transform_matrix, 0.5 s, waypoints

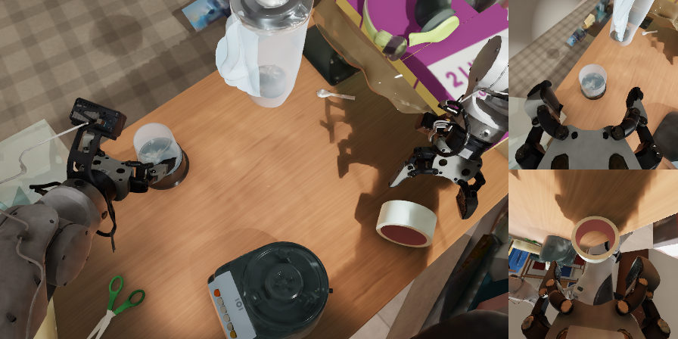R 316 -348 97, -23 52 -82, -75 -64 -20, 120. L 618 27 152, 56 -66 -50, -76 -64 0, 120. Camera 205 45 847, 37 -21 -90, -50 -87 0
right matrix: 0.627 -0.746 -0.226 0.316 -0.567 -0.636 0.523 -0.348 -0.534 -0.200 -0.822 0.097; gripper: 0.120
left matrix: 0.319 -0.765 0.560 0.618 -0.383 -0.645 -0.662 0.027 0.867 -0.003 -0.499 0.152; gripper: 0.120

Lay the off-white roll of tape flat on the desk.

right matrix: 0.620 -0.746 -0.241 0.311 -0.559 -0.636 0.532 -0.331 -0.550 -0.195 -0.812 0.050
